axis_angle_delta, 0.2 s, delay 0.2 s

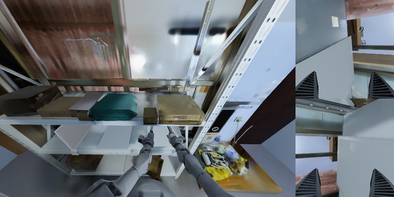R 622 -192 73, 91 12 -40, -40 -6 -92, 119. L 617 -24 74, 89 -19 -40, 39 -9 92, 118. Base. Camera 55 26 838, 84 0 -54, 0 -100 1

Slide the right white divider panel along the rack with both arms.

right position: -0.6 1.1 -0.6; rotation: 0.84 -0.47 0.25 0.4
left position: -0.5 0.8 -0.6; rotation: -0.93 -0.32 -0.17 0.3
base: 0.0 0.0 -0.1
